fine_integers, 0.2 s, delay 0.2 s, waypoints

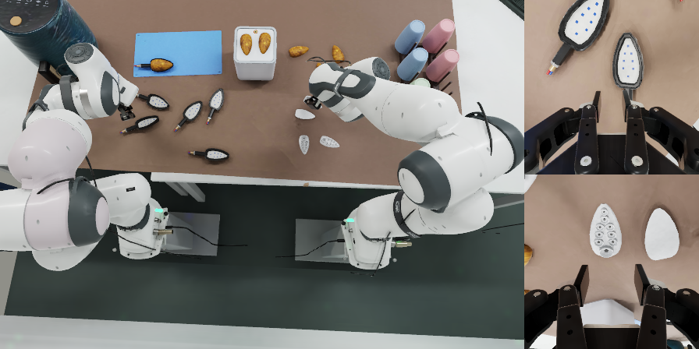R 430 -183 48, 21 41 -89, -87 49 1, 49. L 329 439 75, 1 1 -100, -92 -38 -1, 30. Camera -142 -28 1145, 24 1 -97, 4 -100 0
43030,-18332,4776,-13655,23464,3507,4930,32947,43931,7452,-25995,17383,55,2968

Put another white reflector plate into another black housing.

43536,-18658,4530,-13604,23305,3325,4980,29405,45404,5239,-26159,16502,1199,2989
